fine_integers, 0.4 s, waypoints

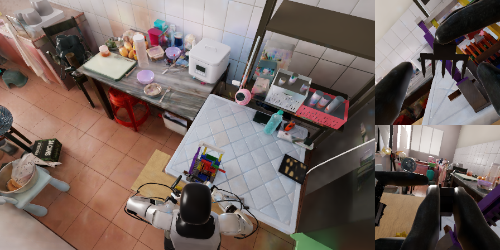R 237 23 162, 49 84 22, 82 -53 20, 13. L 225 56 134, 82 -53 22, -28 -70 -66, 72. Camera -139 36 1199, 57 3 -82, 8 -100 2
23750,2340,16238,-13298,-9560,-18786,1345,22542,5581,13428,-14906,11577,-23398,7238

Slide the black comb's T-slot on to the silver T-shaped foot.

23004,1691,16478,-14883,-11589,-19733,0,21817,5913,13439,-14821,11570,-23514,7288
